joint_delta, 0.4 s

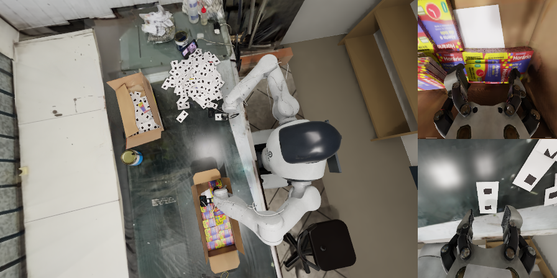R joints 11 -5 -17 -123 3 46 66, 322 -348 47, 14 -2 -99, -10 -99 0, 66. L joints 137 72 -112 -96 -78 23 -28, 443 210 52, 11 0 -99, 9 -100 1, 90. Camera 475 48 1388, -2 -17 -99, -99 12 0

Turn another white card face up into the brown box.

R490488494514509495480501 L500500500502500500499518
